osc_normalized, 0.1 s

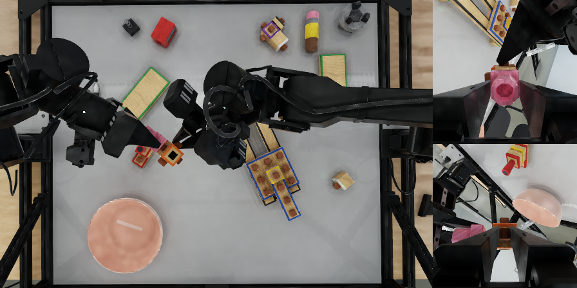R 6 65 194, -35 78 -52, -60 -62 -51, 13. L 9 112 221, -41 -75 -52, -29 -43 85, 30. Camera -5 -6 716, 1 1 -100, -1 -100 -1

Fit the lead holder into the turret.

[0.000, 0.000, 0.000, 0.000, 0.000, 0.000, 1.00, -0.005, -0.006, -0.005, 0.000, 0.000, 0.000, 1.00]
